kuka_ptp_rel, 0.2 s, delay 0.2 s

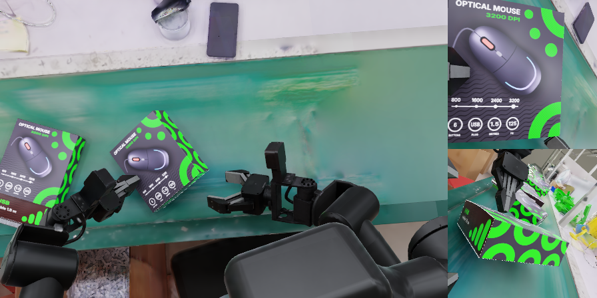R joints 30 -9 16 -130 -32 47 20, 249 49 98, 43 84 -34, 47 -53 -71, 96. L joints 25 52 2 -121 12 24 -49, 320 230 73, 27 -66 -70, -92 -38 -1, 0. Camera 158 56 1080, 17 -5 -98, -29 -96 0

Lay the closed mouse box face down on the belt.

R: PTP_REL {A1 0.48, A2 0.40, A3 0.45, A4 2.86, A5 -7.92, A6 -5.22, A7 -4.67}
L: PTP_REL {A1 0.17, A2 0.00, A3 0.09, A4 -0.08, A5 0.00, A6 -0.03, A7 0.03}
